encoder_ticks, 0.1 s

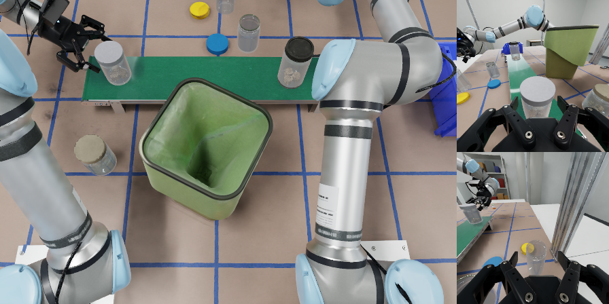R joints 86 -26 44 -118 -27 -79, 906 -79 145, 16 88 -45, 98 -18 0, 87. L joints -67 -126 -78 -118 48 154, 589 284 149, -31 -84 -45, -94 35 0, 88. Camera 0 -5 926, 38 -3 -93, -2 -100 3
3021,1750,2546,709,1740,1150,87,1285,612,1157,702,2596,3804,88

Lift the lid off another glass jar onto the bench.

3021,1750,2546,709,1740,1150,87,1273,609,1121,746,2585,3793,88
